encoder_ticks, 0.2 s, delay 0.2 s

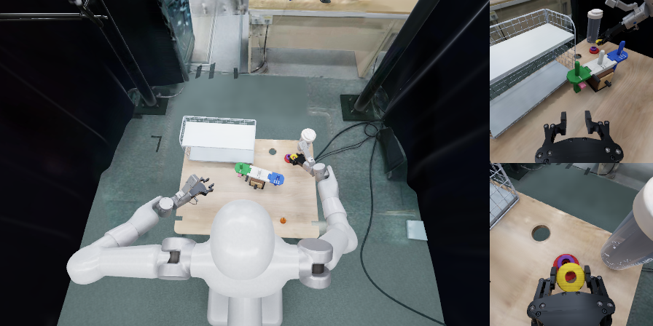R joints 29 35 -37 -56 31 20 24, 583 -270 70, 64 36 -68, 49 -87 0, 46. L joints 8 81 37 -116 -54 -7 -7, 364 195 216, 62 -63 -47, -71 -70 0, 31. Camera -17 -4 1415, 38 2 -92, 3 -100 -1
2375,2442,1624,1410,2397,2270,2320,46,2141,2973,2468,733,1430,1965,1972,31

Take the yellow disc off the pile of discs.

2350,2472,1621,1486,2394,2197,2373,0,2141,2973,2468,733,1430,1965,1972,32
